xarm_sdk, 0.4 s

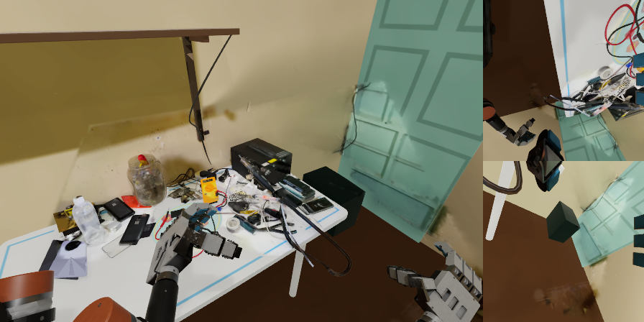R 565 -517 -8, 70 10 -70, -11 99 3, 141, tips -102 -34 150, -164 -201 127, -135 -219 125, -105 -237 123. L 512 52 178, 13 -72 -68, 76 51 -40, 145, tips -104 36 147, -157 205 127, -128 223 125, -95 235 127. Base. Camera 124 -1 655, 86 1 -51, 0 -100 -1
right.set_servo_cartesian([565.4, -517.0, -8.2, 177.4, 45.2, -175.8])
right.set_gripper_position(847)
right.move_thumb(-101.7, -33.7, 149.5)
right.move_index(-163.9, -200.5, 127.0)
right.move_middle(-134.8, -219.0, 124.7)
right.move_ring(-105.2, -236.6, 122.8)
left.set_servo_cartesian([511.8, 51.5, 178.2, -149.2, 37.9, 144.4])
left.set_gripper_position(849)
left.move_thumb(-103.9, 35.8, 147.1)
left.move_index(-157.0, 204.7, 127.0)
left.move_middle(-127.7, 222.9, 125.5)
left.move_ring(-94.9, 234.9, 126.5)
base.move(0.0, 0.0, 0.0)

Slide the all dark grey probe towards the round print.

right.move_thumb(-101.7, -33.6, 149.6)
right.move_ring(-105.3, -236.8, 122.7)
left.set_servo_cartesian([511.8, 51.4, 178.0, -149.2, 37.9, 144.4])
left.set_gripper_position(847)
left.move_thumb(-104.5, 35.5, 147.1)
left.move_index(-157.1, 204.8, 127.0)
left.move_middle(-127.5, 222.6, 125.7)
left.move_ring(-94.6, 234.4, 126.8)
base.move(18.7, -7.8, 0.0)
